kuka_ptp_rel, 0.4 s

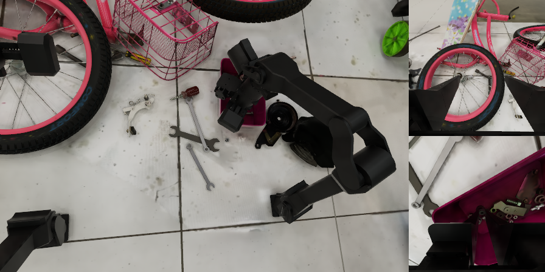R joints 24 105 72 -58 0 -32, 298 -180 43, -1 0 -100, 82 -57 -1, 9. L joints 0 69 73 -45 1 0, 346 307 272, 75 -1 -67, -1 -100 1, 86. Camera 74 75 702, 20 -22 -95, -8 -97 21

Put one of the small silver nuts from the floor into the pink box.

R: PTP_REL {A1 -0.01, A2 0.44, A3 -2.05, A4 2.64, A5 -0.26, A6 0.29}
R: GRIP(25.6)
